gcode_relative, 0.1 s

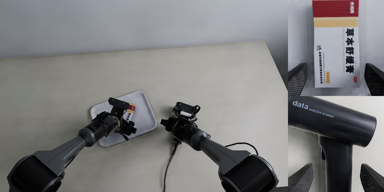R 309 -194 42, 31 -15 -94, -40 -92 1, 66. L 341 55 45, 32 -13 -94, -40 -91 -1, 79. Camera 50 -32 918, 43 -2 -90, -5 -100 -1

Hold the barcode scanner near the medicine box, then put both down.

T1 G91 G1 X-5.9 Y2.7 Z13.3 A0.0 B-0.1 C0.1 S65.7
T2 G91 G1 X-5.6 Y2.7 Z13.6 A0.0 B0.0 C0.0 S79.8
